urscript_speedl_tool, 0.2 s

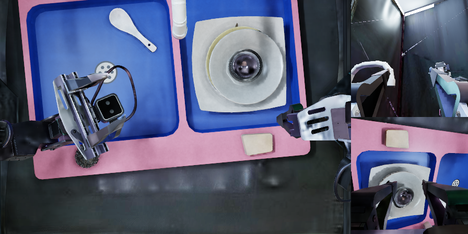R 216 639 -6, -37 93 -7, -91 -38 -17, 36. L -94 546 24, 69 -65 32, 40 -2 -92, 62. Camera 859, 1 100 -1, 100 -1 0

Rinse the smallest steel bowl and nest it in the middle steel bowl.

halt
